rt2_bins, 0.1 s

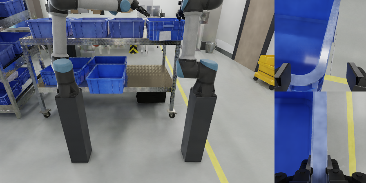R 699 -438 648, 57 0 -82, 0 -100 0, 10. L 425 -93 711, 16 -80 -58, -98 -20 0, 60. Camera -1045 -3 758, 89 -1 -45, -1 -100 0

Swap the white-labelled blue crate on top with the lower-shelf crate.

0 128 128 128 128 128 128 255 128 125 129 128 128 126 76
